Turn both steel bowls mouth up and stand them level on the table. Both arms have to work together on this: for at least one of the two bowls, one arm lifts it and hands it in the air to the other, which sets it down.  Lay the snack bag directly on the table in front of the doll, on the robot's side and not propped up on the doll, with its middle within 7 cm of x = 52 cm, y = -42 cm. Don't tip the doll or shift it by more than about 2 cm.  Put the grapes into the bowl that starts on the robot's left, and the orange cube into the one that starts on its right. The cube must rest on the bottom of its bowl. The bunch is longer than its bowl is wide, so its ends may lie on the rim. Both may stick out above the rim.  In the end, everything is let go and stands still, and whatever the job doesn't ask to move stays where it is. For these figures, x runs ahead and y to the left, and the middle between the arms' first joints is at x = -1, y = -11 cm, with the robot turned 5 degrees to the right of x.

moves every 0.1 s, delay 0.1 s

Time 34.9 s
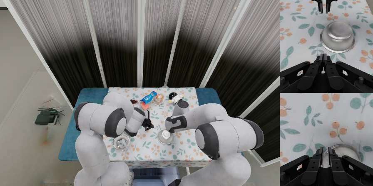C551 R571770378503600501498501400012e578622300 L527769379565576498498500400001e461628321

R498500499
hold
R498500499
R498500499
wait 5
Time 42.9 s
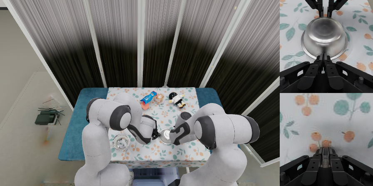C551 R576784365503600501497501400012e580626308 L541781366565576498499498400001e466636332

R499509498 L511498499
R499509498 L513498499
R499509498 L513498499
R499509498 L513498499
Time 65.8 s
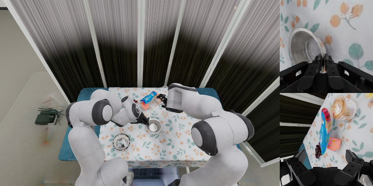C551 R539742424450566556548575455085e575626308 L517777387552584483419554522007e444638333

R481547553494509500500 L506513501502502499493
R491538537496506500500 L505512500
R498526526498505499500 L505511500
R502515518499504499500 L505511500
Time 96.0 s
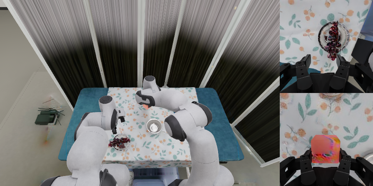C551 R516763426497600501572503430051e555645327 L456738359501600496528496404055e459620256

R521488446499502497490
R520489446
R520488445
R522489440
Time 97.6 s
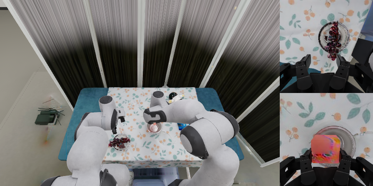C551 R529762389499600499572500431051e565626305 L456738359501600496528496404055e459620256

R508492476
R507492479
R506492482
R505492484
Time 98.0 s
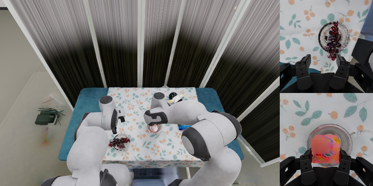C551 R530762387499600499572500431051e565625304 L456738359501600496528496404055e459620256

R504492485
R504493487
R503493490
R504495492
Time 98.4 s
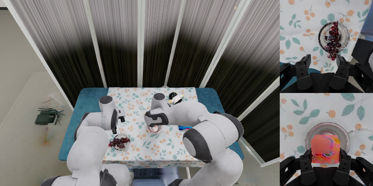C551 R531761385500600499572500430051e566624302 L456738359501600496528496404055e459620256

R503495492
R503496492
R503496492
R503495492
R503495492
R503495493
R503495492
R503495492
R503496492
R503496492
R502502489
R501509487500503500490
R498519487
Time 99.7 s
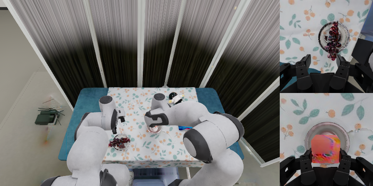C551 R531762384500600499571500430051e566624302 L456738359501600496528496404055e459620256

R495527489
R495532493
R496534497
R498530499499501500490
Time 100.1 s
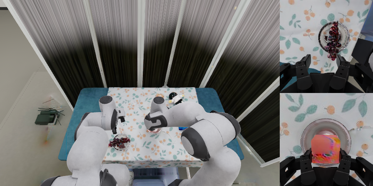C551 R530768382500600500571500430051e564626305 L456738359501600496528496404055e459620256

R499525500
R499518501
R498513502
R498509502
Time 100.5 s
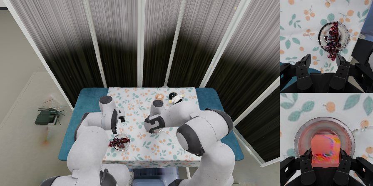C551 R530775382500600500571500430051e562629309 L456738359501600496528496404055e459620256

R498507502
R498505501
R499504501
R499503501499502501514
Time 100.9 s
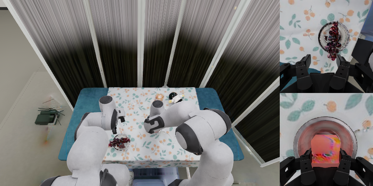C551 R530776382500600500571500430051e561629310 L456738359501600496528496404055e459620256

R499503500499502501514
R499503500499502501514
R499503500499502501508
R499503500
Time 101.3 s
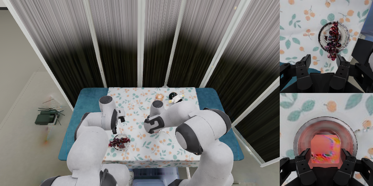C551 R530776382500600500571500430065e561629310 L456738359501600496528496404055e459620256

R499503500
R500503501
R500502501
hold
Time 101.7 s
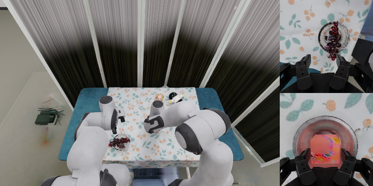C551 R530777382499600499570500429065e561630311 L456738359501600496528496404055e459620256

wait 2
R501499500
R501498499
R503491496
R504485494500499499500
R506476493
R509467491
R515456490
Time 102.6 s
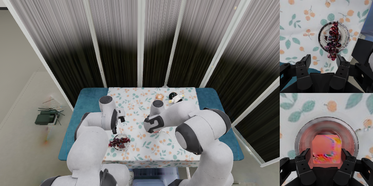C551 R529776383499600500570501428065e562629310 L456738359501600496528496404055e459620256

R522448489
R532438489
R540431488500498498500
R542429489500498498500
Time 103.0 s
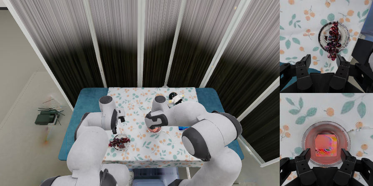C551 R532763384498600500569501428065e567624302 L456738359501600496528496404055e459620256

R541430490500498498500
R534442491499498498500
R527455491499498498500
R519473490499498497500
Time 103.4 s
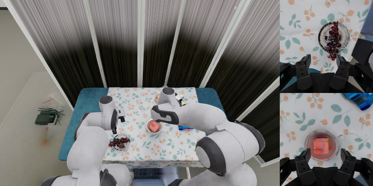C551 R541745385497600501570502428065e574619290 L456738359501600496528496404055e459620256

R513486490499498497500
R510494491498498497500
R509497491498498497500
R509497491498498497500
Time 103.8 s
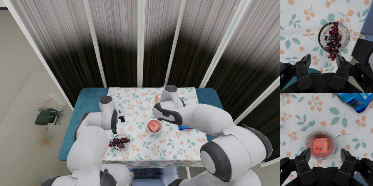C551 R543740385497600501570503429065e576618286 L456738359501600496528496404055e459620256

R509497491498499497500
R509497491498499497500
R509497492499499497500
R509497492499499497500
R509497492499499497500
R509497492499499497500
R509497492499499497500
R508497492
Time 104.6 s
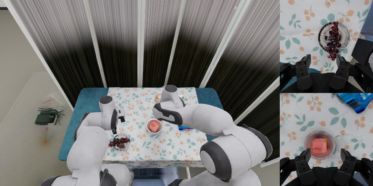C551 R543740385498600501571502429065e576618286 L456738359501600496528496404055e459620256

R505496493
R502497494
R500498496
R499499497
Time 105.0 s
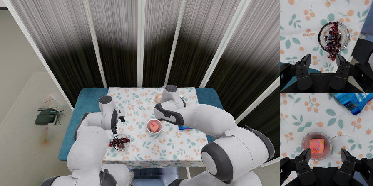C551 R545739384500600500571500430065e577618285 L456738359501600496528496404055e459620256

R498500497
R498500498
R498500498
R498500498
R498500498
R498500498
R498500498
R498500499
hold
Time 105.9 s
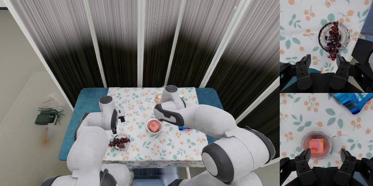C551 R545739383500600500571500430065e577618285 L456738360501600496528496404055e459620256

hold
hold
hold
hold
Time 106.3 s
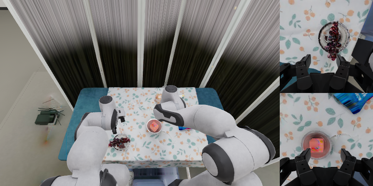C551 R545739383500600500571500429065e577618285 L456738360501600496528496404055e459620256

hold
hold
hold
hold
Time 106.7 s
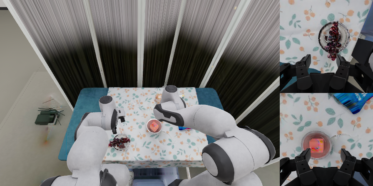C551 R545739383500600500571500429065e577618285 L456738360501600496528496404055e459620256

hold
hold
hold
hold
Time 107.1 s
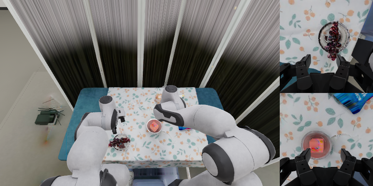C551 R545739383500600500571500429065e577618285 L456738360501600496528496404055e459620256

hold
hold
hold
hold
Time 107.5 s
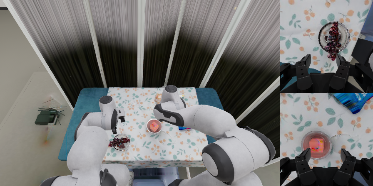C551 R545739383500600500571500429065e577618285 L456738360501600496528496404055e459620256

done
